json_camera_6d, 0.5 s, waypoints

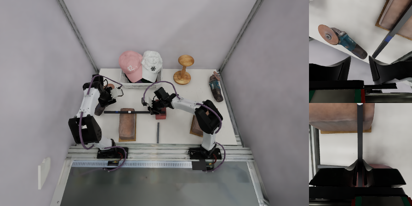R -22 68 991, -70 38 61, -3 -86 51, 14. L -338 -11 954, 8 23 97, 36 90 -24, 58. Camera 964, -1 -51 -86
{"right": {"position": [-0.022, 0.068, 0.991], "rotation": [-0.716, -0.343, -0.608, -0.025, -0.858, 0.513], "gripper": 0.014}, "left": {"position": [-0.338, -0.011, 0.954], "rotation": [0.928, -0.372, 0.005, 0.362, 0.900, -0.241], "gripper": 0.058}}

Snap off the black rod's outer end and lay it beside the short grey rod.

{"right": {"position": [-0.023, 0.068, 0.990], "rotation": [-0.715, -0.345, -0.608, -0.020, -0.859, 0.512], "gripper": 0.000}, "left": {"position": [-0.326, 0.032, 0.944], "rotation": [0.983, -0.182, -0.030, 0.153, 0.894, -0.421], "gripper": 0.045}}
